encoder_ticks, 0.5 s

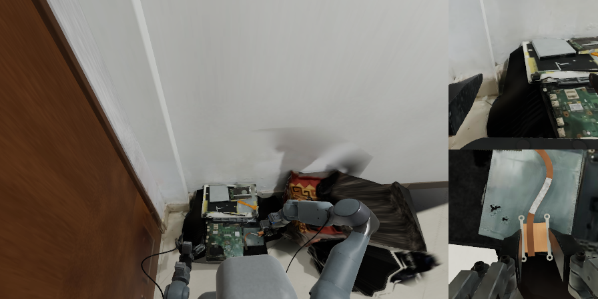R joints 37 51 -119 86 50 8 -31, 450 -175 235, -1 44 -90, 98 18 8, 28. L joints 101 -73 -32 -128 -14 13 2, 423 200 381, 95 -18 -26, -19 -98 0, 101. Camera -49 60 1542, 66 -4 -75, -7 -100 -1
2473,2627,698,3024,2619,2136,1691,28,3195,1222,1686,593,1893,2200,2065,101

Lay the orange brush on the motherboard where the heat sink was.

2474,2626,698,3028,2616,2132,1697,44,3195,1222,1686,593,1893,2200,2065,101
